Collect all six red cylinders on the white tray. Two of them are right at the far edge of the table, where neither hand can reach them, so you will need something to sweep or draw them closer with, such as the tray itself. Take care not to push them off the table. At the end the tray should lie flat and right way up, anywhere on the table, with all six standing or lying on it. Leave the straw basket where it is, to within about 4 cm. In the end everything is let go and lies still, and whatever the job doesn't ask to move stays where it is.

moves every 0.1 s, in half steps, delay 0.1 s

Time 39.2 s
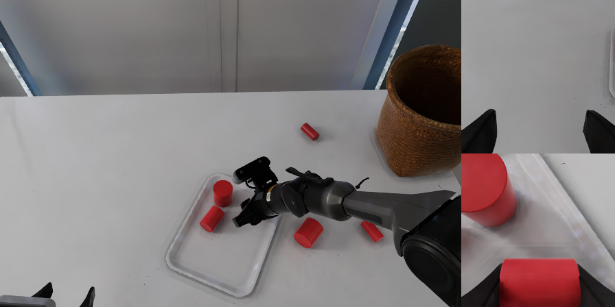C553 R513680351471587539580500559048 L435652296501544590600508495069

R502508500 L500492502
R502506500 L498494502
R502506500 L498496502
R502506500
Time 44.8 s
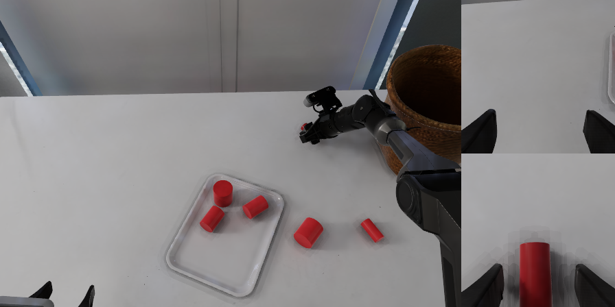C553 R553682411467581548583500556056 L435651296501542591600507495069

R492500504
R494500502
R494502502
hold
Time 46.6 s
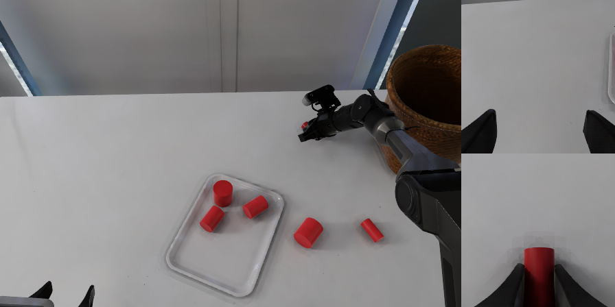C553 R552679411467580550583500555023 L435651296501542591600507495069

R423450414484520491490
R398460392483526489490
R393470378487532487490
R397474374495534488490
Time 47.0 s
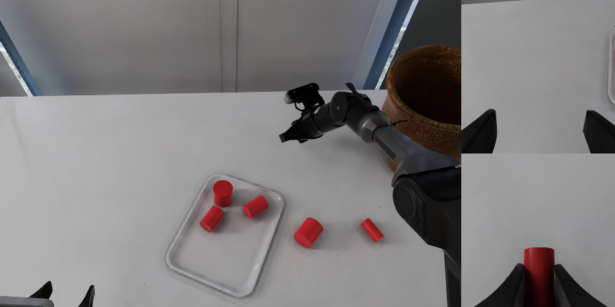C553 R535671395477586545589500545023 L435651296501542591600507495069

R409476369503532490490
R417476367508530492490
R426480362514524499490
R432484358518520503490
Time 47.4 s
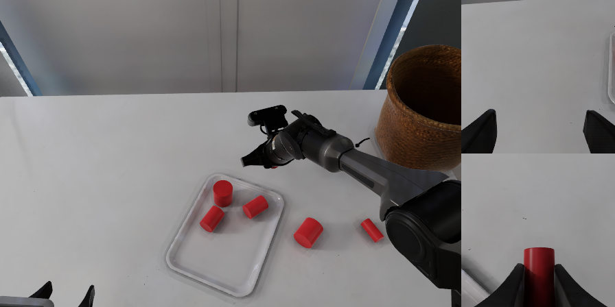C553 R519667371490586549595494531023 L435651296501542591600507495069

R440492352518514509490
R446498349517510513490
R459516366513504515490
R471532382509500515490
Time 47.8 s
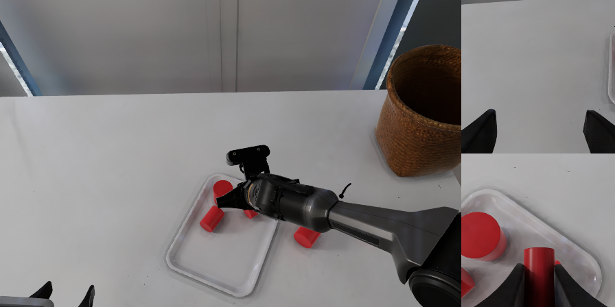C553 R509667346488581558597496525023 L435651296501542591600507495069

R486552425504500508490
R496566456
R503562482498500500490
R509562490
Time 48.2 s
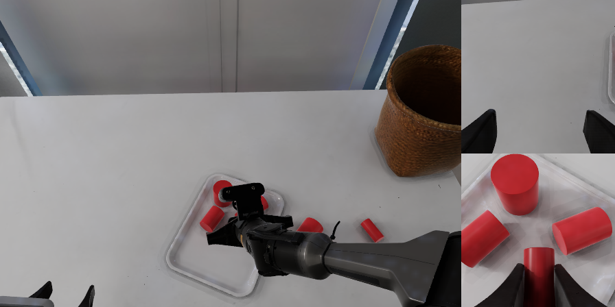C553 R506675336484579559597501524023 L435651296501542591600507495069

R510546495
R512532497498500494490
R512520497
R512514497
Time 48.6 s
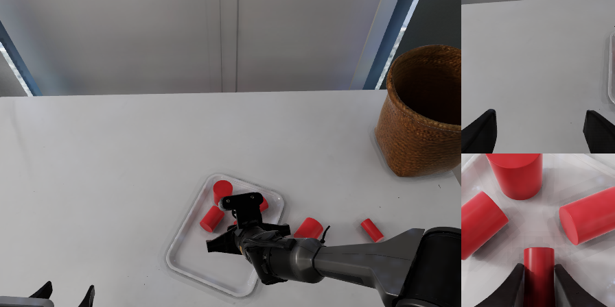C553 R505680335484580557597502525023 L435651296501542591600507495069

R512510499
R512510499
R512510499
R510508499
R510506501
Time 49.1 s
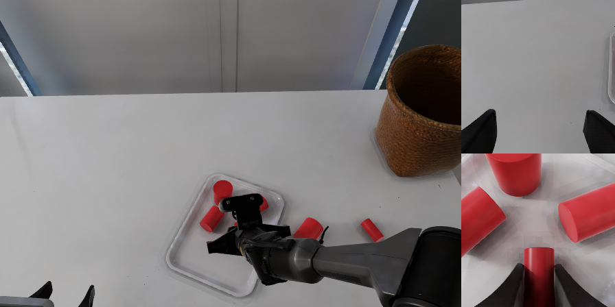C553 R506681335484581557597501525023 L435651296501542591600507495069

R508502500
R506500500
hold
hold
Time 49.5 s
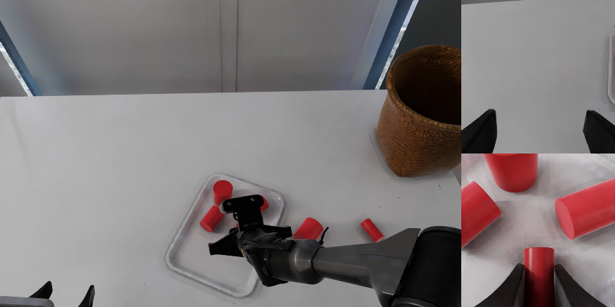C553 R507681335485581557597500525023 L435651296501542591600507495069

hold
hold
R500500500500500502540
R500500500500500502540
R498498500500500502540
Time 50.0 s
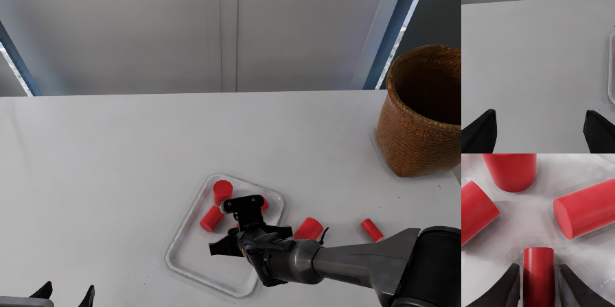C553 R507681335485581557597499525050 L435651296501542591600507495069

R496498500498500502530
R496498500498500502515
R496498500500500502505
R496498502
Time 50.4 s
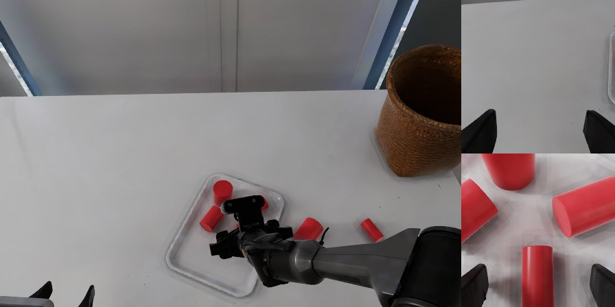C553 R507682335486581557597500525080 L435651296501542591600507495069

R496498502
R496498502
R498482498
R500464494
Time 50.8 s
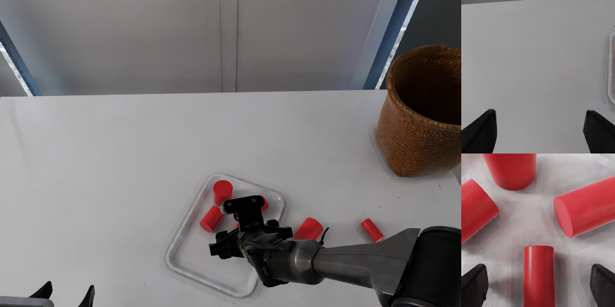C553 R507681335485581557597500525080 L435651296501542591600507495069

R516444493500498494500
R536432494499496488500
R572452502491492475500
R600474512482488465500
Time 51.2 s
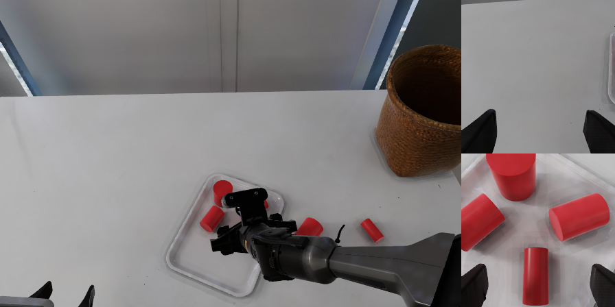C553 R510671334486581556596498528080 L435651296501542591600507495069

R618500511474480460500
R620510503468474460500
R605510494464466470500
R593510485463462478500
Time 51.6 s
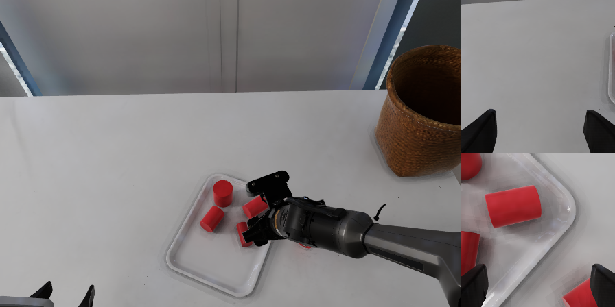C553 R529670337497590543590483541080 L435651296501542591600507495069

R575504478465456490500
R559498477468452500500
R541492478473452509500
R529486480479452517500
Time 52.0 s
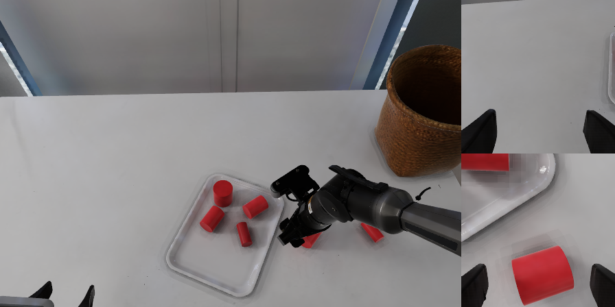C553 R540670335492597525576490564080 L435651296501542591600507495069

R517486485487460517500
R509486488493468516500
R503494490495482510500
R500498492498492504500
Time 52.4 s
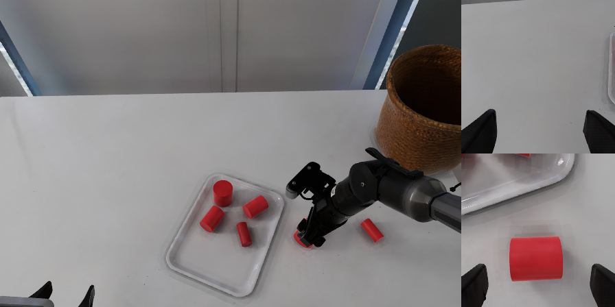C553 R543667334480596518563499578080 L435651296501542591600507495069

R498502492
R500502492
R500502492
R500502492
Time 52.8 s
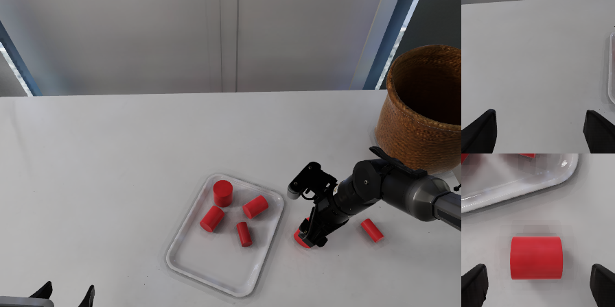C553 R543667334479596517562499579080 L435651296501542591600507495069

R500502494
R498500496
hold
hold
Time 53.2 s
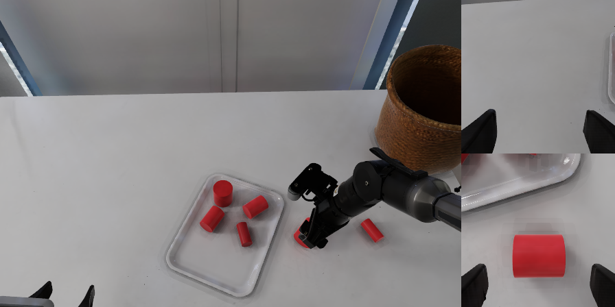C553 R543667333479596517562500578080 L435651296501542591600507495069

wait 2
R498512502
R496524504
R494548508
R491570512
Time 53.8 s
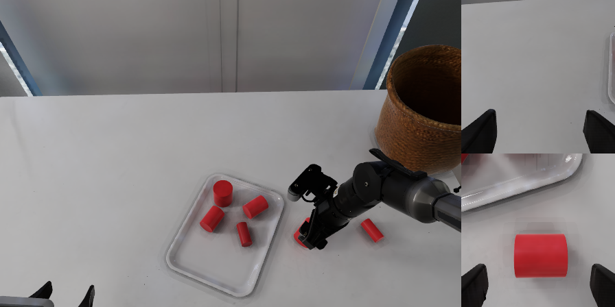C553 R543669333479596516563501578080 L435651296501542591600507495069

R493570512500500500500
R493562510
R496544508
R498532506
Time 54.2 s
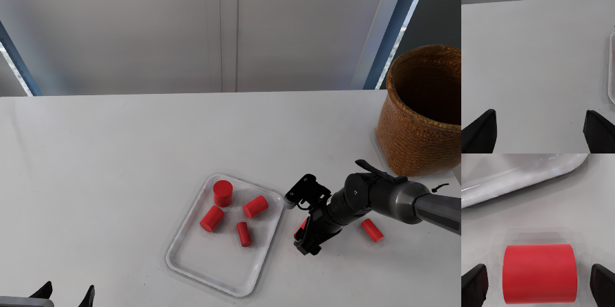C553 R542679334479597515564502577080 L435651296501542591600507495069

R498518504
R498512502
R498510502
R498510502
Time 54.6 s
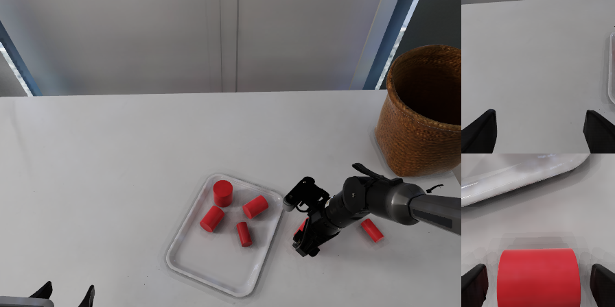C553 R542681335479596516564501577080 L435651296501542591600507495069

R498508502
R498508502
R500506500
R500504500
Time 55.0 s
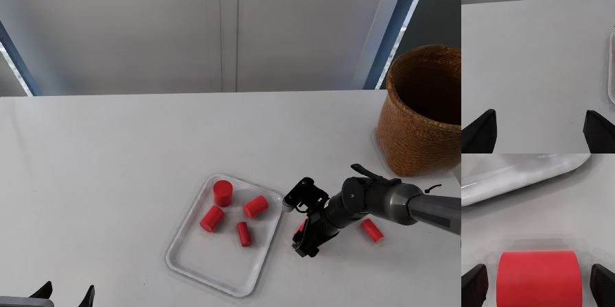C553 R542681335479596516563501577080 L435651296501542591600507495069

hold
hold
hold
hold
R500500500500500498460
